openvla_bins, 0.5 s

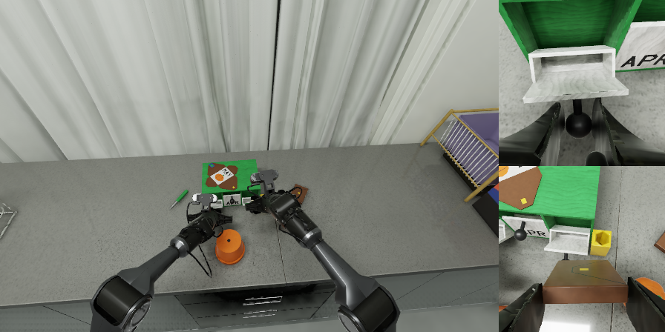R 52 109 804, -17 4 99, 97 -16 17, 58. L -133 176 926, 3 -5 100, 100 3 -3, 19. Camera 854, 0 -66 -75

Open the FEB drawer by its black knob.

128 128 128 128 128 128 122 128 129 128 127 129 128 115
